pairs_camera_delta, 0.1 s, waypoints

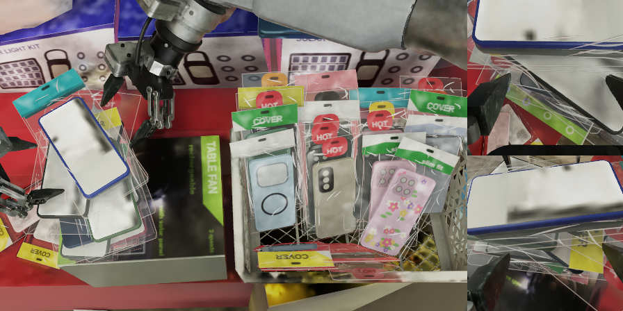R -182 -48 752, -57 66 48, -58 -74 33, 88. L -280 19 722, 51 -3 86, 58 75 -32, 88. Camera 1123, 0 -40 -92

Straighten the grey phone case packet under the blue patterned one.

R: position x=-3 y=+2 z=-1 rotation rx=+0.0 ry=-0.1 rz=+0.0 | L: position x=+5 y=-3 z=+0 rotation rx=-0.4 ry=-0.4 rz=+0.1
